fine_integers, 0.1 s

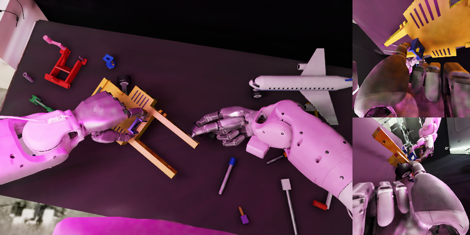R 407 -30 106, -51 85 -10, -34 -10 93, 43, tips -51 -71 200, -49 -125 200, -26 -78 97, -6 -81 91, 13 -87 80. L 391 138 125, 13 -39 -91, 89 -37 28, 42, tips -52 73 194, -54 126 195, -28 80 95, -9 83 91, 11 89 80. Camera 220 2 802, 30 5 -95, 16 -99 0
40727,-2986,10554,9663,-20207,-20183,4314,-5097,-7071,20035,-4932,-12547,20022,-2612,-7845,9692,-637,-8106,9134,1273,-8724,7994,39139,13789,12480,23042,14632,-1360,4194,-5228,7330,19442,-5373,12648,19521,-2783,8039,9467,-852,8281,9068,1066,8887,8040

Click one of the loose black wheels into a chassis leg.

40434,-2801,10448,9657,-20196,-20195,0,-5101,-7063,20036,-4955,-12606,20029,-2612,-7845,9692,-636,-8106,9134,1273,-8725,7993,39131,13780,12483,23045,14630,-1342,0,-5255,7260,19457,-5397,12703,19528,-2782,8037,9470,-853,8284,9065,1066,8887,8040
